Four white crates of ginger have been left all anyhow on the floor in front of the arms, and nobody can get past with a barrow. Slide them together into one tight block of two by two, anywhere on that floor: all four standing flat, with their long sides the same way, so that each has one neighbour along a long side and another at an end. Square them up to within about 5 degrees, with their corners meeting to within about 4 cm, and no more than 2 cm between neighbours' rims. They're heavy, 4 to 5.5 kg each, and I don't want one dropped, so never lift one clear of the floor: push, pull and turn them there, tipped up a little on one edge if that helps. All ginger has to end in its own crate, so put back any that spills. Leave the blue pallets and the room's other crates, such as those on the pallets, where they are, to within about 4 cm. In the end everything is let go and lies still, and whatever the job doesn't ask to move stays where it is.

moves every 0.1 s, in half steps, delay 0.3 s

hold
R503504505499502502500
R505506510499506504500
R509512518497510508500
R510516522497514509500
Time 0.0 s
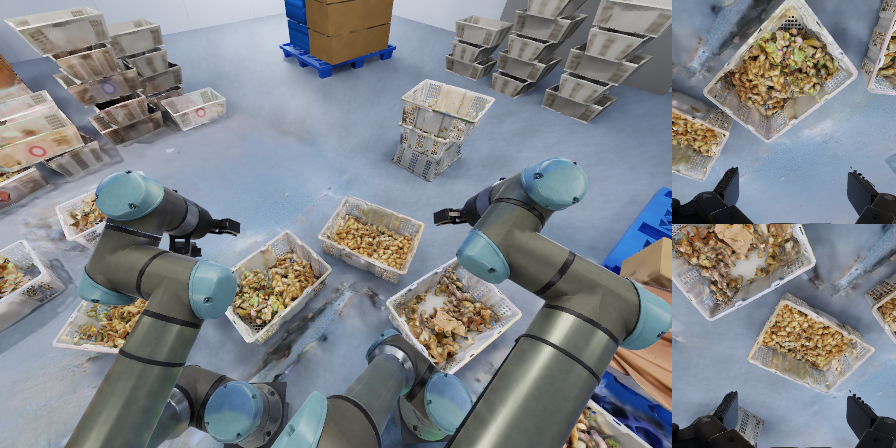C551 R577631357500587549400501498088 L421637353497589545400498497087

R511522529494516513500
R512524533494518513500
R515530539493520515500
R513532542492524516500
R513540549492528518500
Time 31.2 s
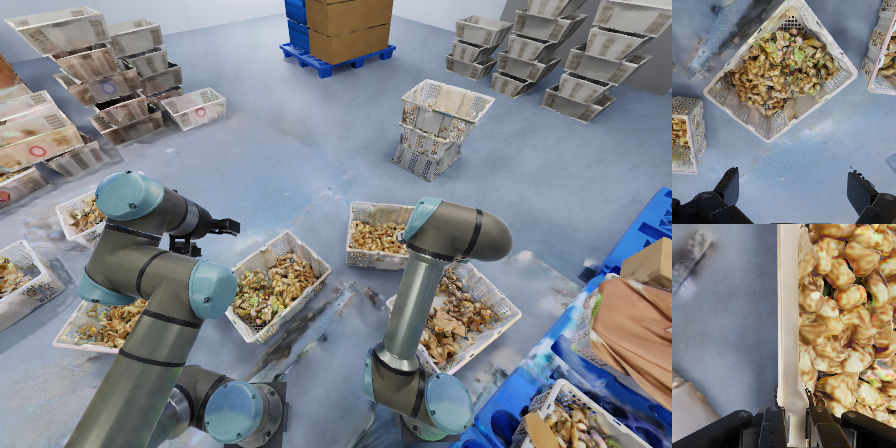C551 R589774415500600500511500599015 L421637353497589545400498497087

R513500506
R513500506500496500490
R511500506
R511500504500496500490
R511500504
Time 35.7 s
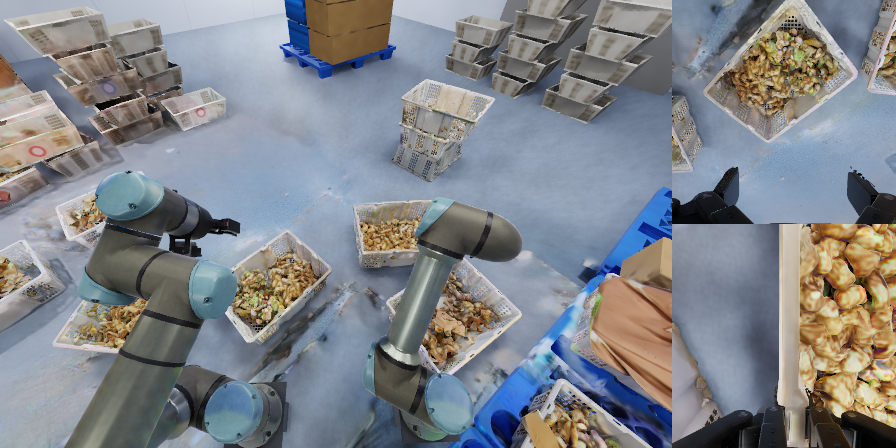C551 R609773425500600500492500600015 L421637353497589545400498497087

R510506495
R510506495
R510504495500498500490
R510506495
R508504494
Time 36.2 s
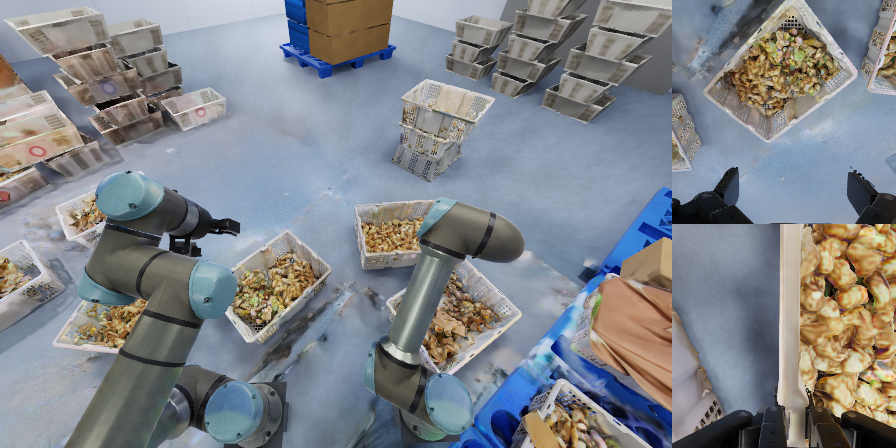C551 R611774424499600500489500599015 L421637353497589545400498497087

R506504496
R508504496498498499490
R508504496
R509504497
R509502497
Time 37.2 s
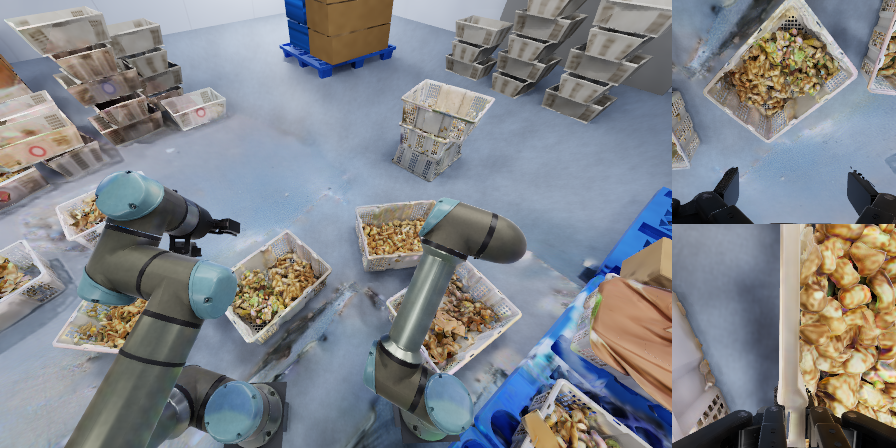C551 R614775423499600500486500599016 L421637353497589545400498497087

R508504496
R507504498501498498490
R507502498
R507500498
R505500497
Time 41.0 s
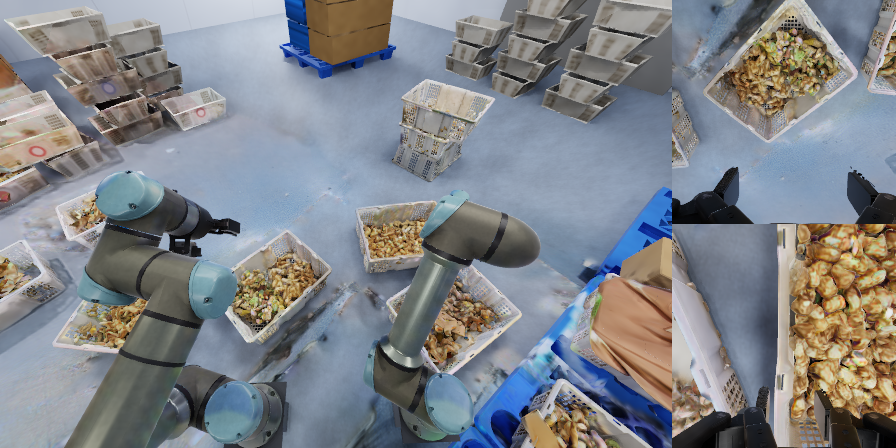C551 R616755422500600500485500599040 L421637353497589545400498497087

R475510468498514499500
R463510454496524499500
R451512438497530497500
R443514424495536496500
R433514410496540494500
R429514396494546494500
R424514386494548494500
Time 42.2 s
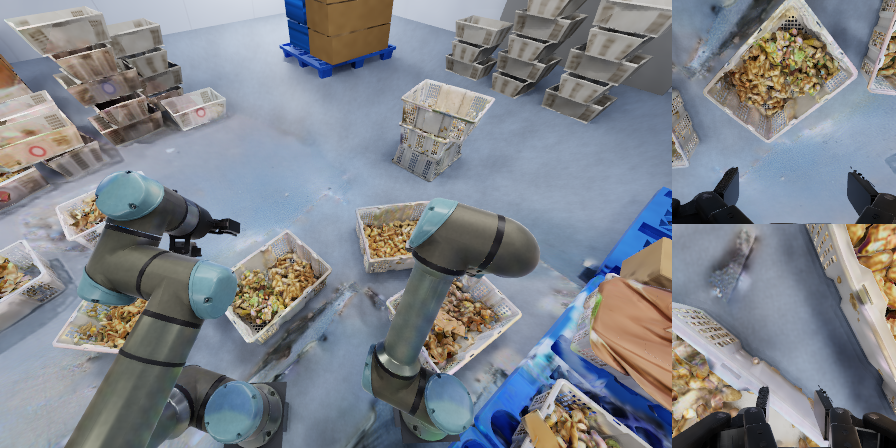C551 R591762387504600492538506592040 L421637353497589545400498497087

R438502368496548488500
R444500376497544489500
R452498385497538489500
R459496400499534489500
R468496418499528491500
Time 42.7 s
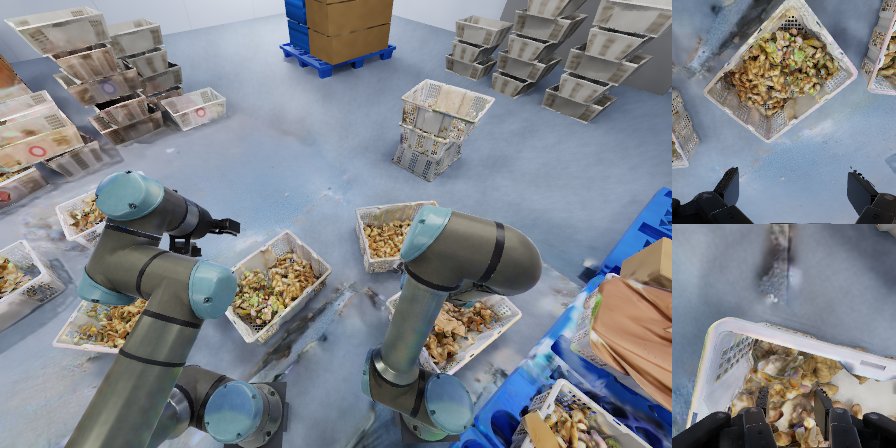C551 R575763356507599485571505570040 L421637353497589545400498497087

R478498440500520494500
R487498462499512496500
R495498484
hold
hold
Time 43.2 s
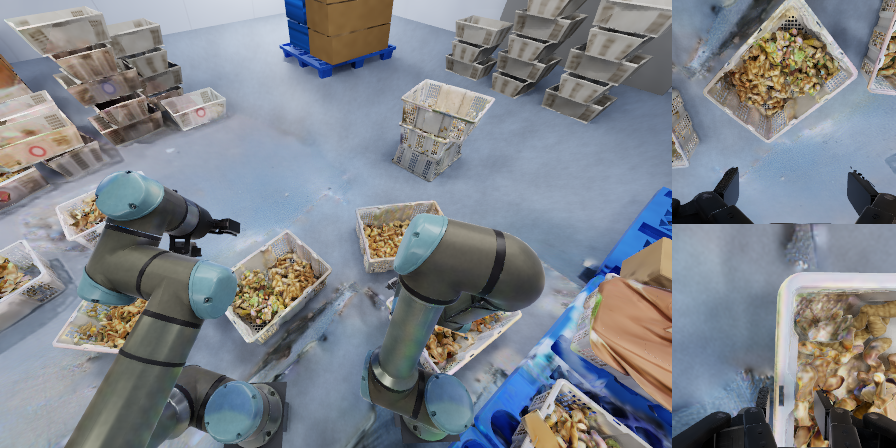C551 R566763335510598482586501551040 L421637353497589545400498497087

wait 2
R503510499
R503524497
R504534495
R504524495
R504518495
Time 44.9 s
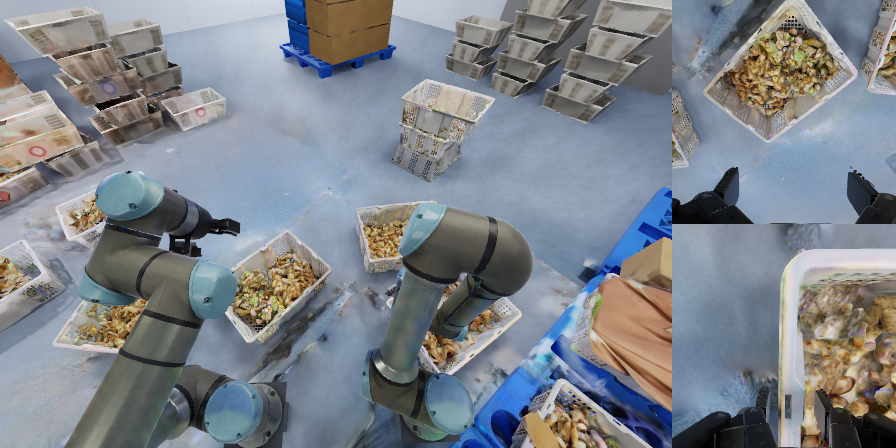C551 R567771334511598482586500551040 L421637353497589545400498497087

R501512496
R503512497
R503514497
R501516496
R501518496
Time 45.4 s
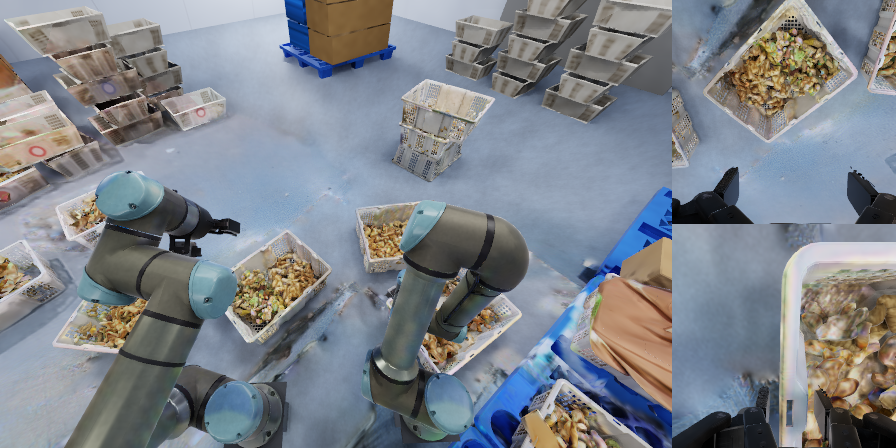C551 R568774333511598482586500551040 L421637353497589545400498497087

R503518497500500500494
R503516497500500500494
R503512497500500500495
R501512496
R501512496
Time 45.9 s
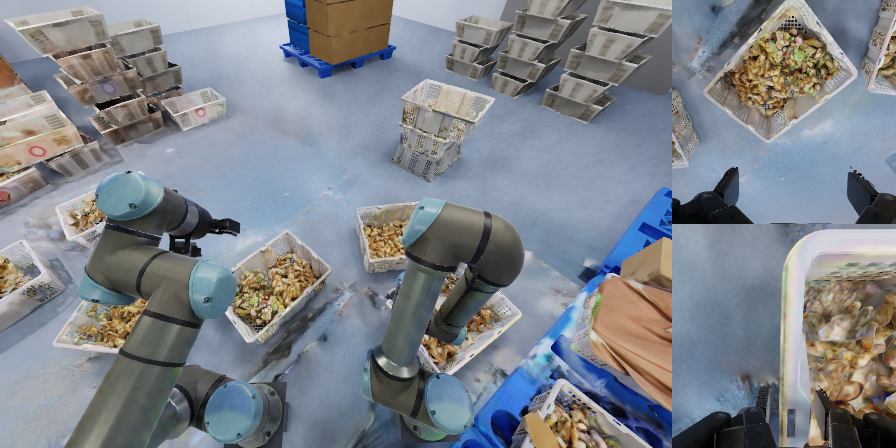C551 R568777332511598482586500551037 L421637353497589545400498497087

R501510496
R501506498499500502492
R503502499499500502492
R500502500500500500492
hold
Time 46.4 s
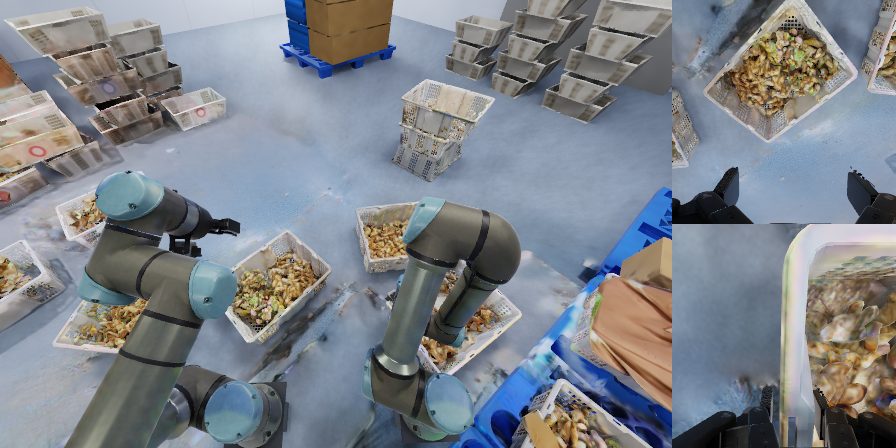C551 R568780332511598482586500551035 L421637353497589545400498497087

hold
hold
hold
hold
hold
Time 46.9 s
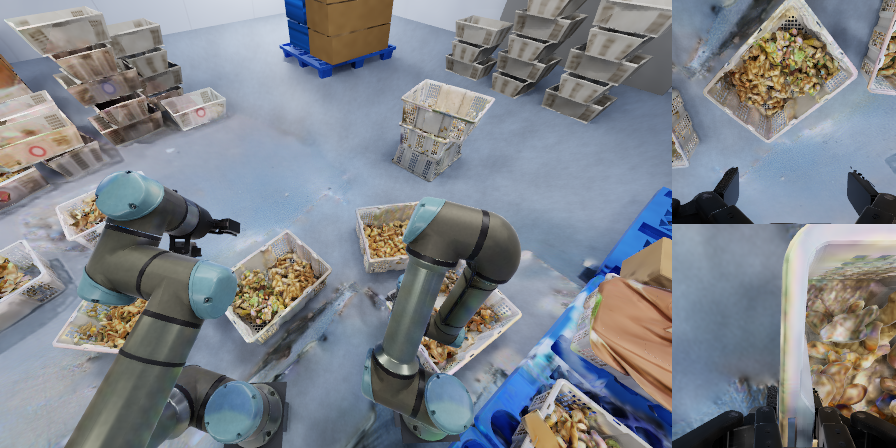C551 R568780332511598482586500551026 L421637353497589545400498497087

hold
R500498500500500500494
R500498500500500500494
R500496500500500500488
R502494501500500500493
R502490501500500500486
R503490503500500500490
R503490503503500499484
R503490503502500501484
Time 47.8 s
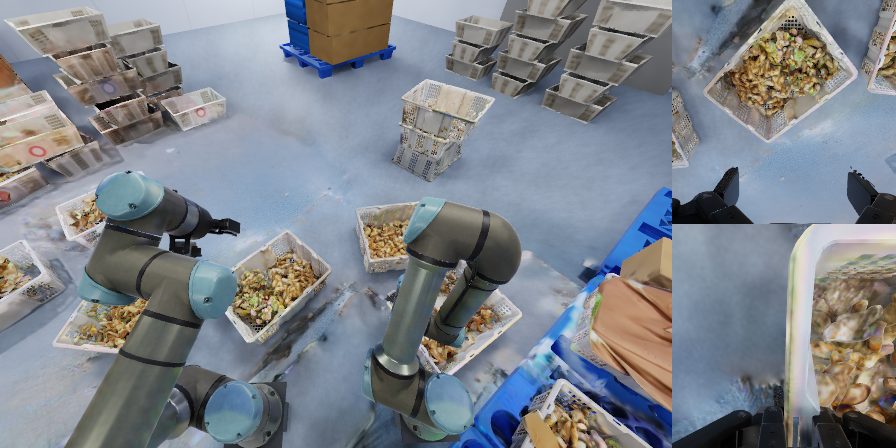C551 R568780332510598482586501551017 L421637353497589545400498497087

R505488504502500501485
R505488504
R505490504
R505490504
R505490504
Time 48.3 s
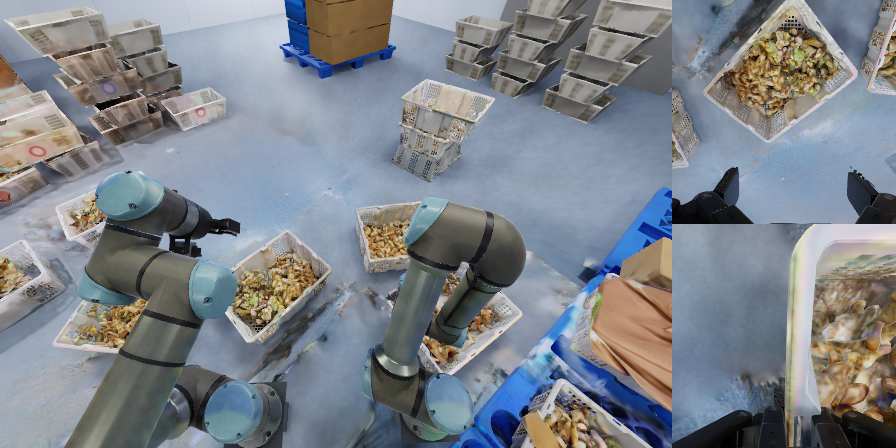C551 R569777332510598482586501551016 L421637353497589545400498497087

R504488506
R503492503
R503496503
hold
hold
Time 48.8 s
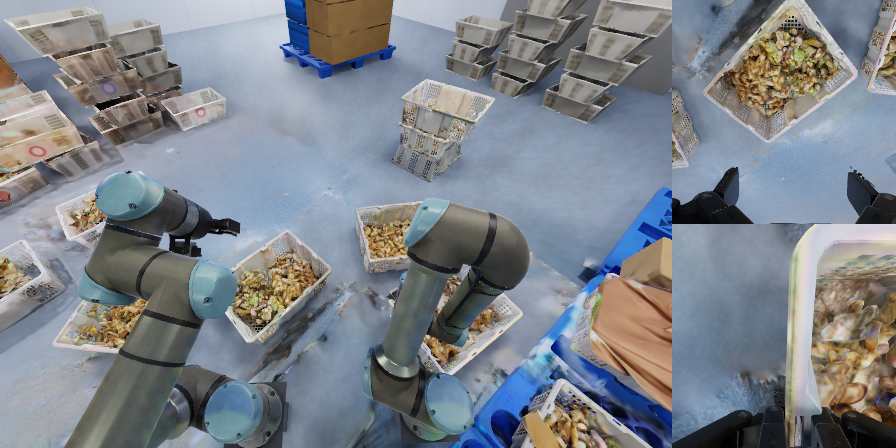C551 R569776332510598482586501551016 L421637353497589545400498497087

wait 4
R501498503
R500496500
R497496501
R496496501
R495496503
R494496504
R492496506500502500490
R491496508
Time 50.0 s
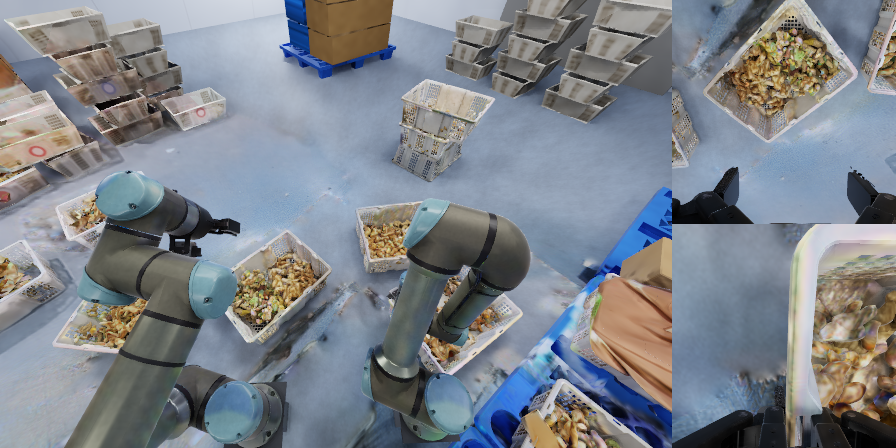C551 R569775333510598482586500551015 L421637353497589545400498497087

R491496510
R491498510500502500490
R489498509
R491498510500504500490
R491498510
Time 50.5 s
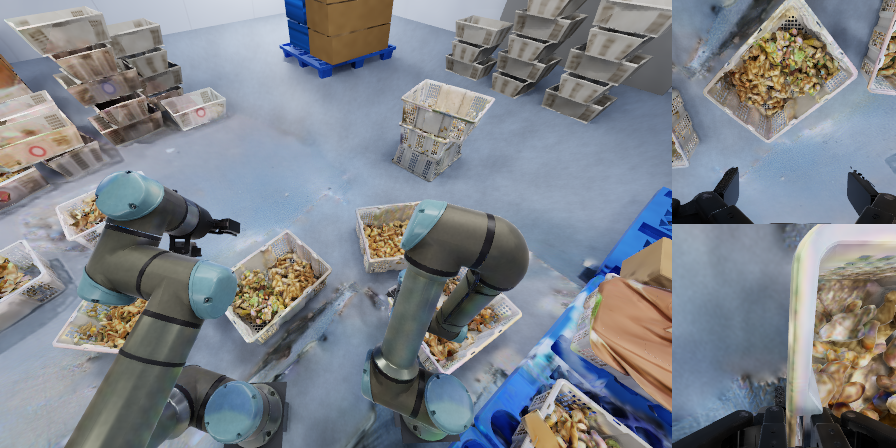C551 R568774334510598482587500550015 L421637353497589545400498497087

R491498510
R491498510500502500490
R490498511
R490498511502504501490
R490498511
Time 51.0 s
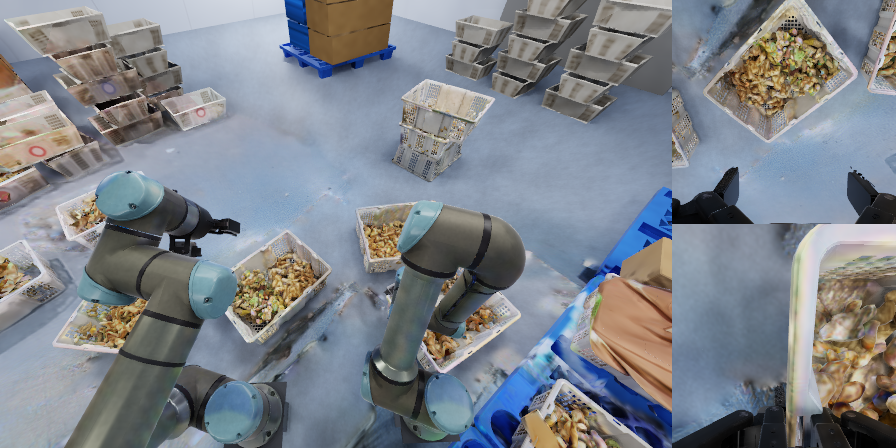C551 R566774336510598481588500548015 L421637353497589545400498497087

R490498511502504501490
R490498511
R492498512
R492498510500502500490
R492498512
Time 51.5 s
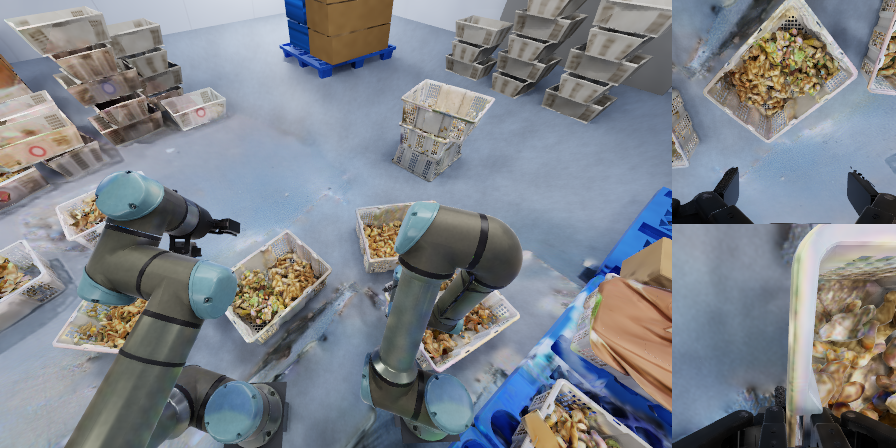C551 R564774338510598481589500546015 L421637353497589545400498497087

R492496512500504500490
R492496512
R492496512502504501490
R492498512
R491498514
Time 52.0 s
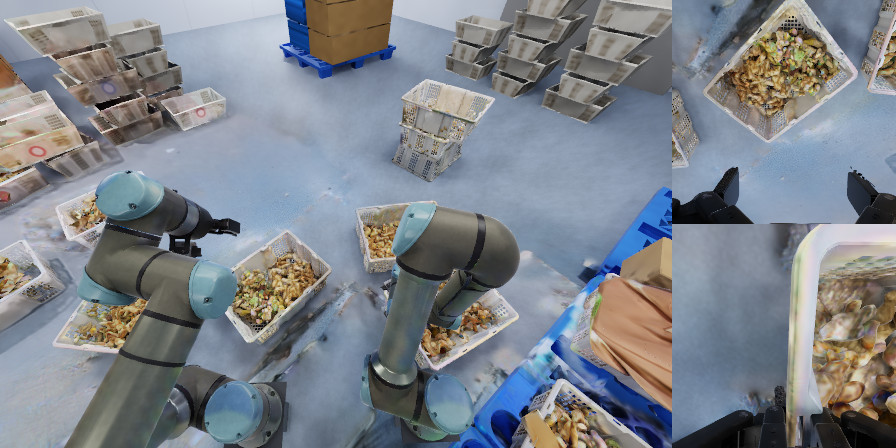C551 R563774340509598481590500544015 L421637353497589545400498497087

R491498514500502500490
R492498512
R492498512500504500490
R492498512
R492498512
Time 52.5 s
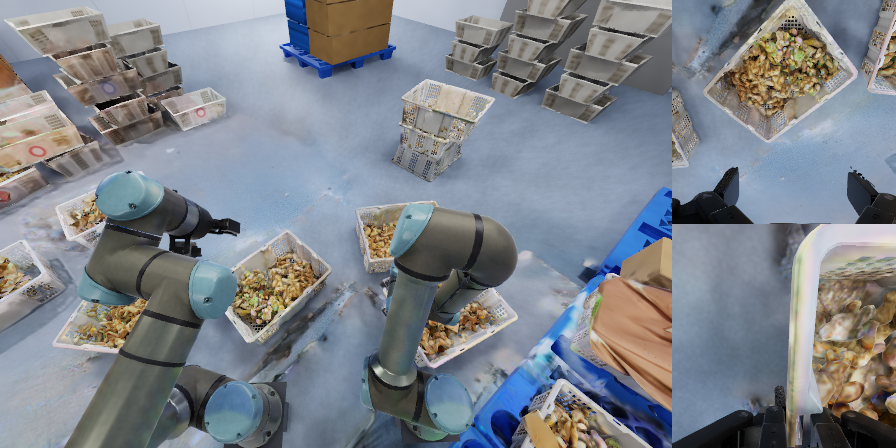C551 R561774342509598481591500542015 L421637353497589545400498497087

R494498513502502501490
R494498513
R493498515502504501490
R492498512
R492498512500504500490
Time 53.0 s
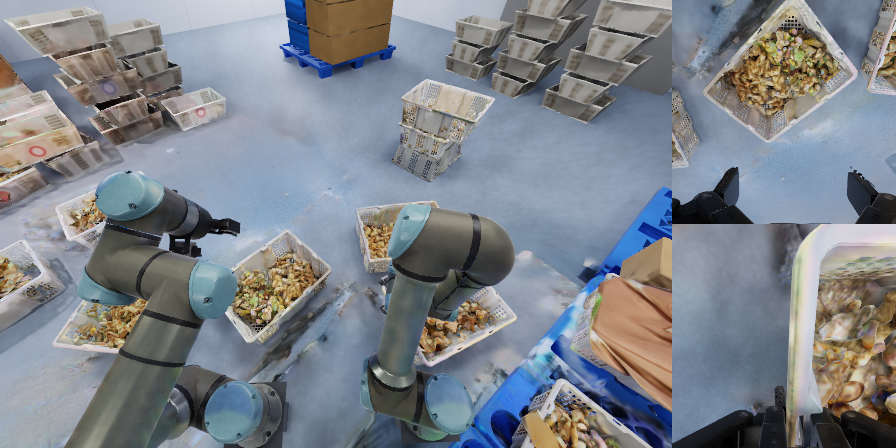C551 R560774344509598481592500540015 L421637353497589545400498497087

R492498512
R492498512
R494498513500502500490
R494498513
R494498513502504501490
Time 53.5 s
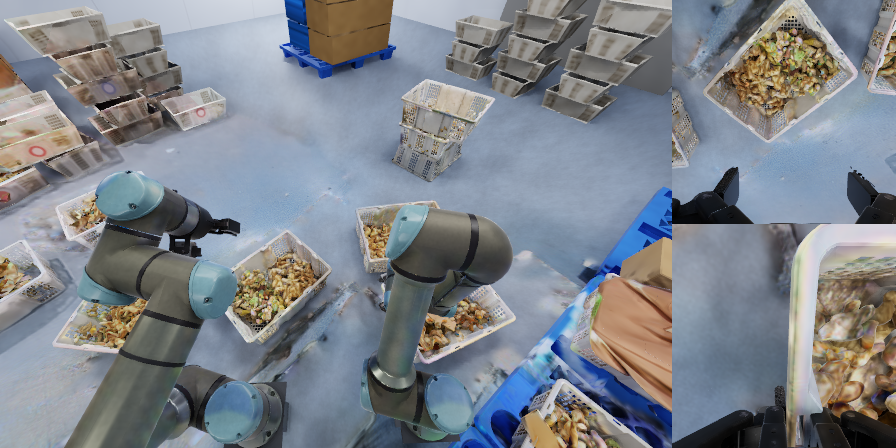C551 R559774347508598480593500537015 L421637353497589545400498497087

R494498513
R493500515501504503490
R493500515
R494500513
R494498511500502500490
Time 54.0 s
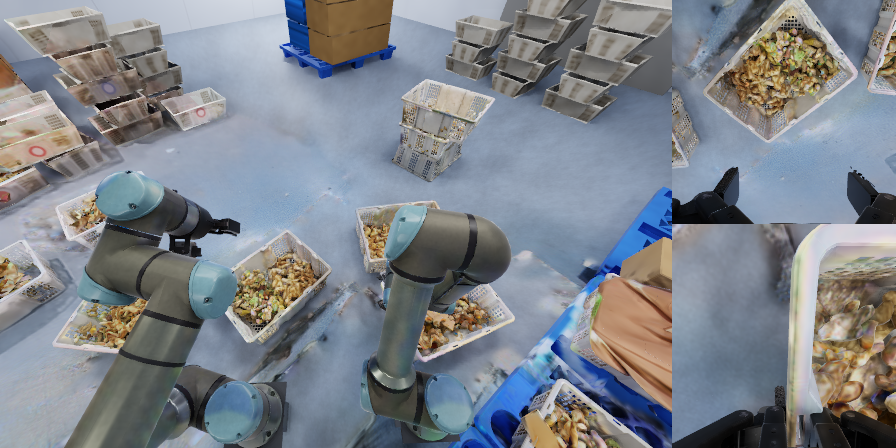C551 R558773349508598481594500535015 L421637353497589545400498497087

R494498513
R494498513500504500490
R494498513
R494498513
R494500513500502500490
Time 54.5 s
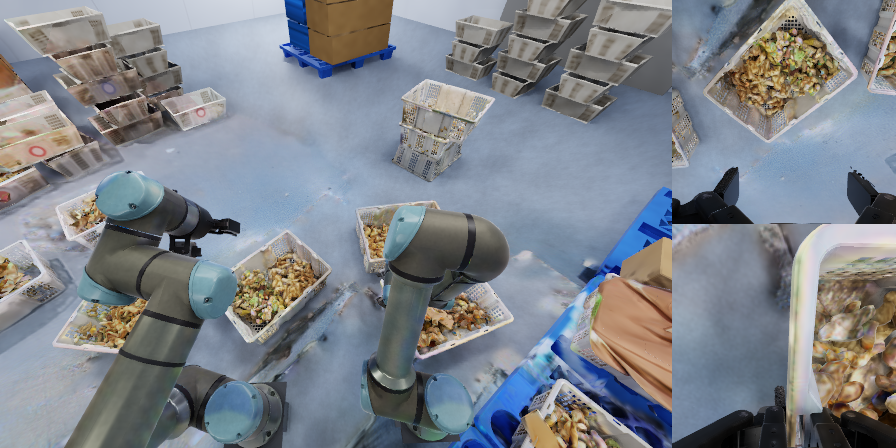C551 R557773352507598480594500534015 L421637353497589545400498497087

R494500513
R494500513500504500490
R496498511
R496498513
R496498513502502501490
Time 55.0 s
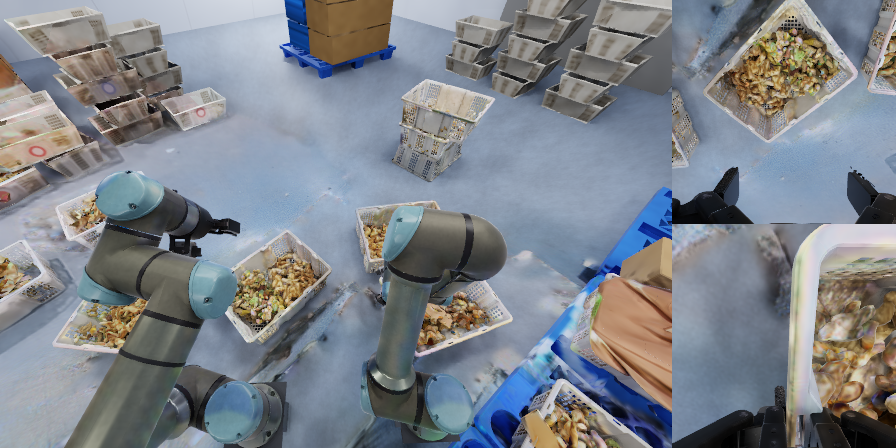C551 R556773354507598480595500531015 L421637353497589545400498497087

R495498515
R494498513502504501490
R495498515
R494500513
R496500513500502500490
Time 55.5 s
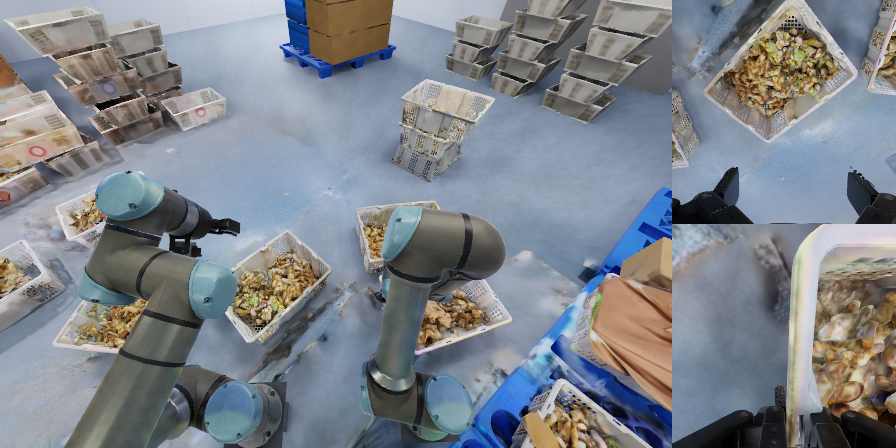C551 R555773357506598480596500529015 L421637353497589545400498497087

R496500513
R497498509
R497498508500502500490
R497498508
R497498509
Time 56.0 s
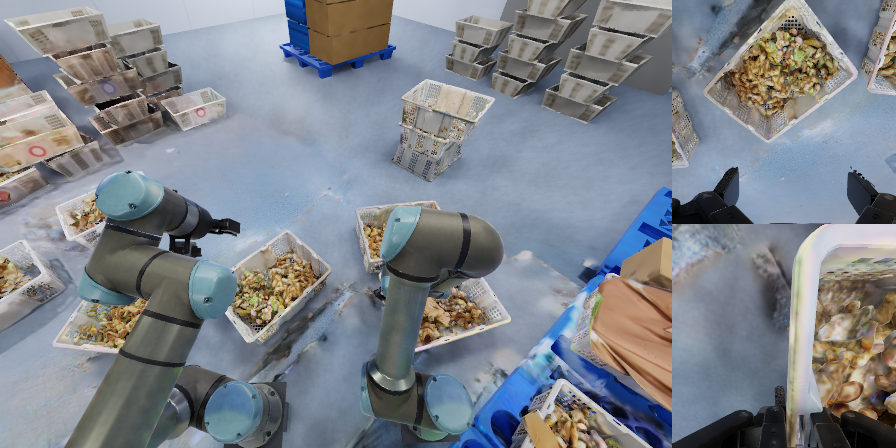C551 R554773359506598480596500527015 L421637353497589545400498497087

R497498509
R497498509502502501490
R497498509
R496500507
R497500508
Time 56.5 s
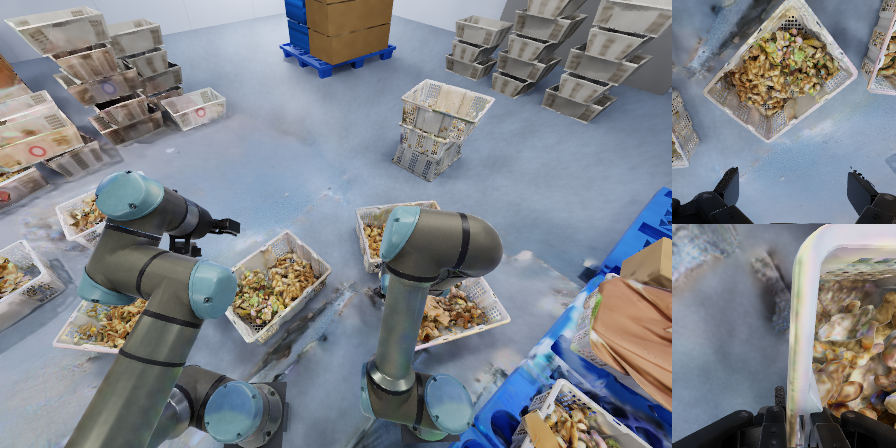C551 R554773361506598480596500526015 L421637353497589545400498497087

R497500508
R497498509500502500490
R497498509
R497498508
R498498506
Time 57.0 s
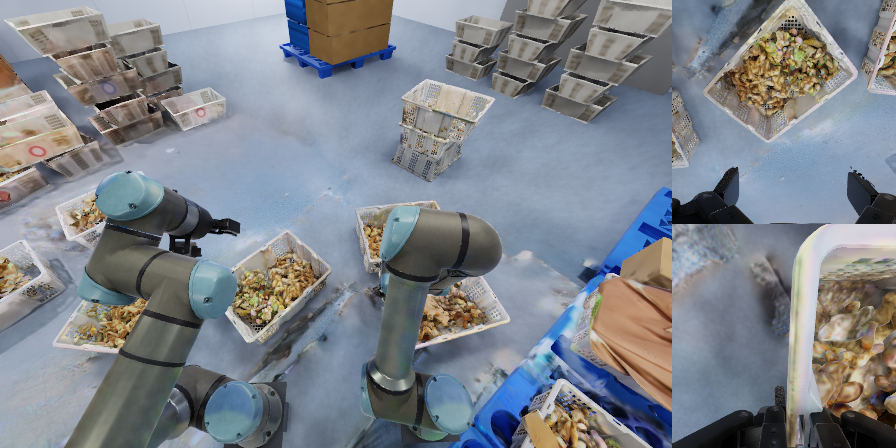C551 R554773362505598480597500525015 L421637353497589545400498497087

R498498506
R497498508
R497500508500502500490
R496500507
R497500503
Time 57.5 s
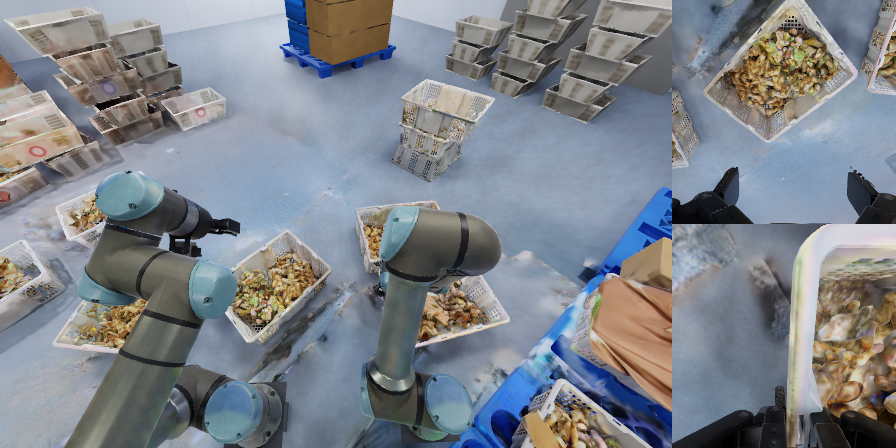C551 R554773363505598480597500525015 L421637353497589545400498497087

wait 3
R499498504
R499498504
R497498508
R499498508502502501490
R498498512
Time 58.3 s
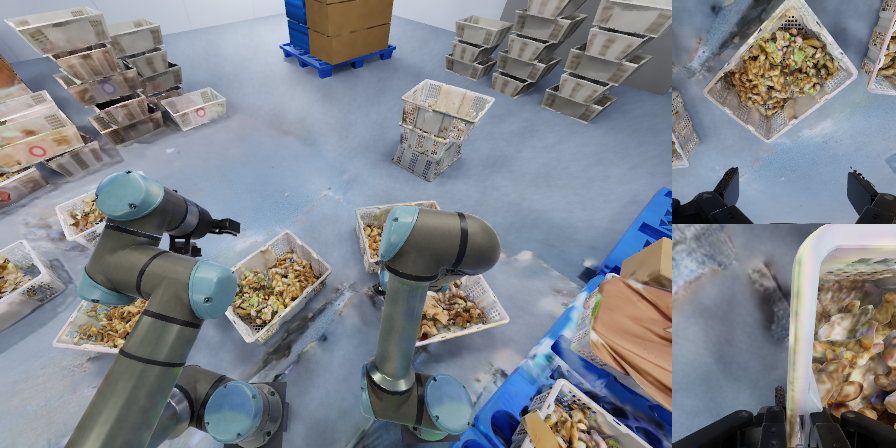C551 R554773364505598479597500524014 L421637353497589545400498497087

R498498512
R498498512500504500490
R498500512
R500500513
R500500513500502500490
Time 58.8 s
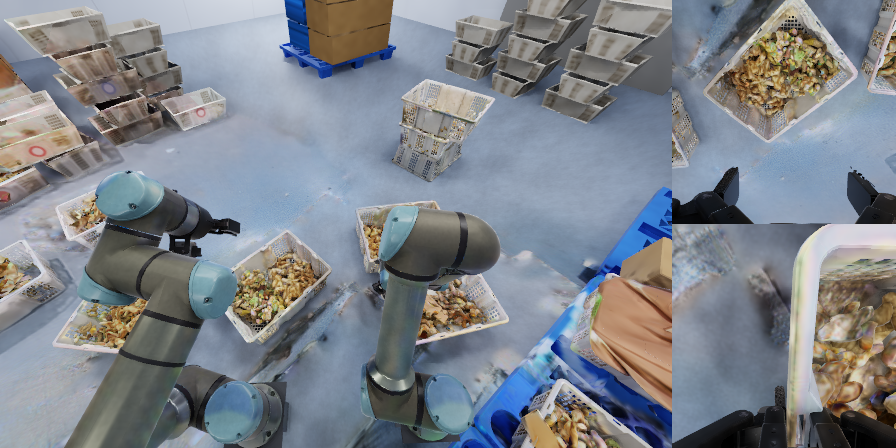C551 R553773365505598480597500522015 L421637353497589545400498497087

R499498515
R499500515500504500490
R499500515
R500500513
R498500512500502500490
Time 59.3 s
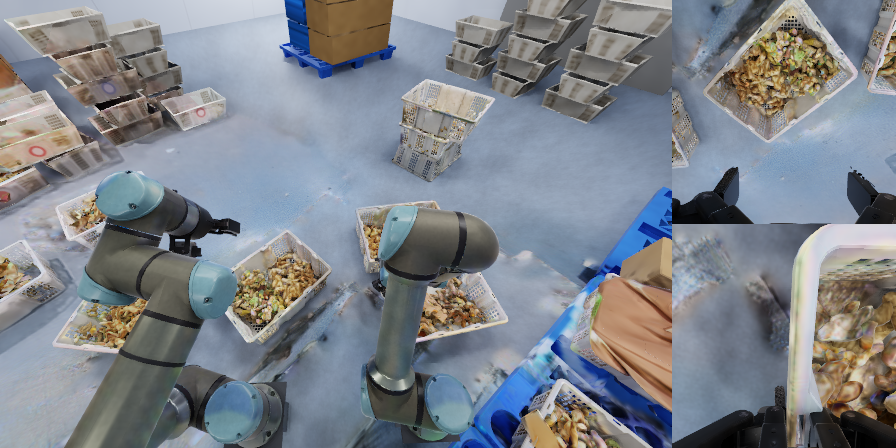C551 R553773368504598479598500520015 L421637353497589545400498497087

R498502512
R494502513500504500490
R492504512
R490504511502504501490
R489506509
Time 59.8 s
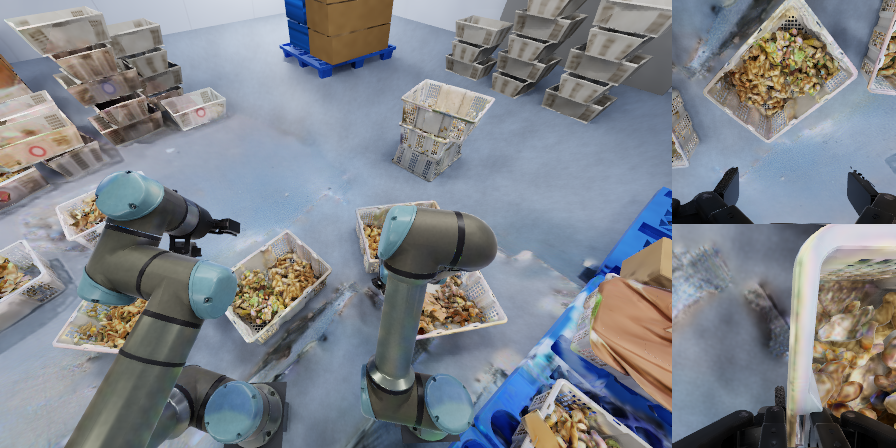C551 R553773371504598479598500518015 L421637353497589545400498497087

R488504511
R486504510500502500490
R487504508
R485504508
R491504503
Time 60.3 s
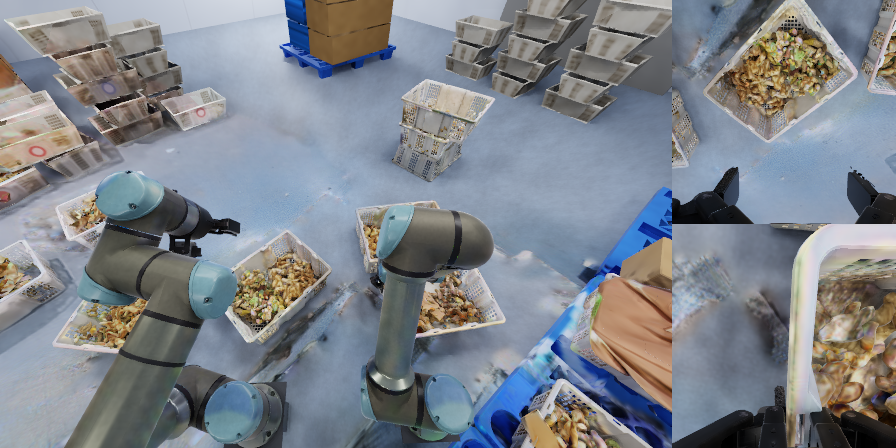C551 R551774373504598480599500516015 L421637353497589545400498497087

R490502505
R490504505499502502490
R488504504
R488504504
R489502503
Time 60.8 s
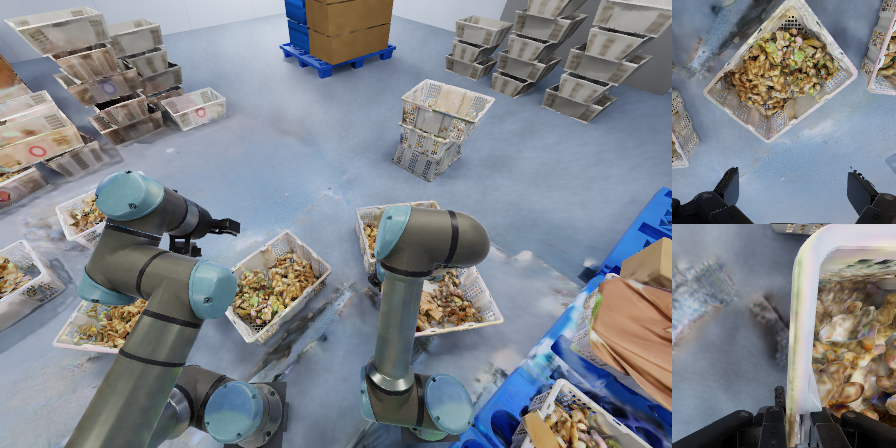C551 R549775374504598479599499515015 L421637353497589545400498497087

R491502503
R491502503
R492502504
R491500503
R492500504
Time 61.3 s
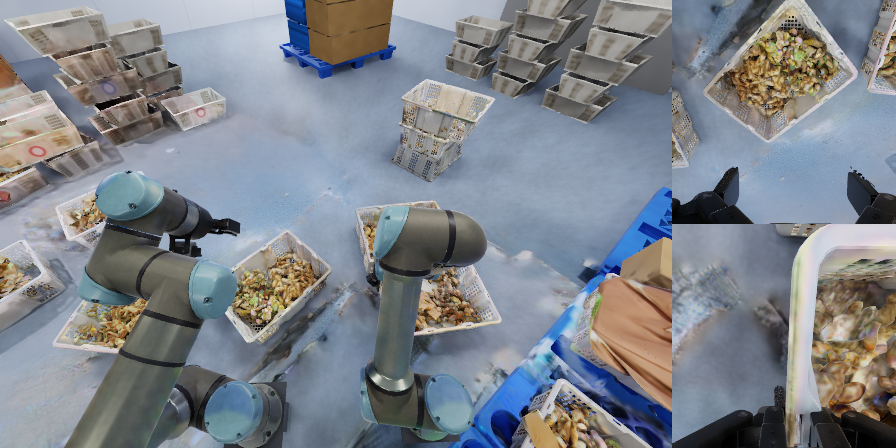C551 R547776375503598479599500515015 L421637353497589545400498497087

R491500503
R492500504
R492500504
R492500504500502500490
R491500503
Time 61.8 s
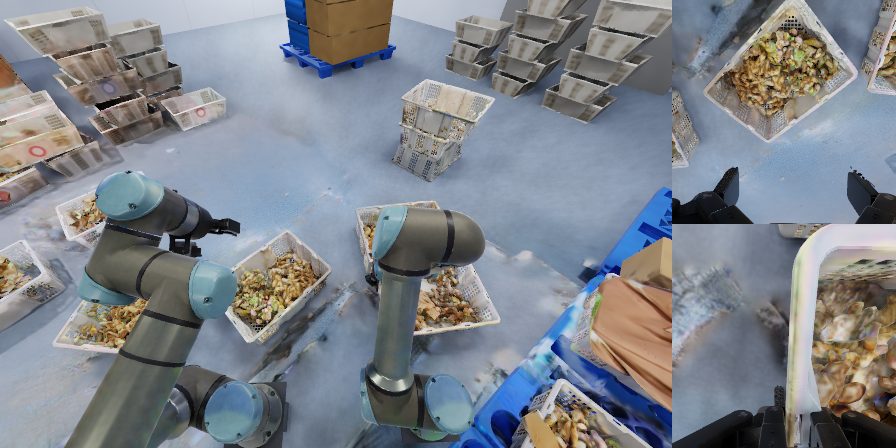C551 R546776375503598479599500515015 L421637353497589545400498497087

R491500503
R493500502
R495500503
R493498502
R492498504
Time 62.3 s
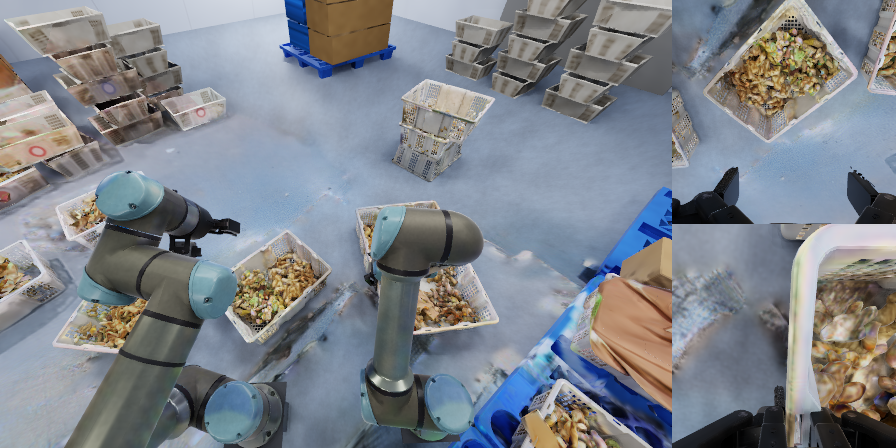C551 R545776376503598479599500514015 L421637353497589545400498497087

R493498502
R495500503
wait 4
R497500501
R498502499
R498504499
R498506499
R500504500502500501519
R500500500502500501519
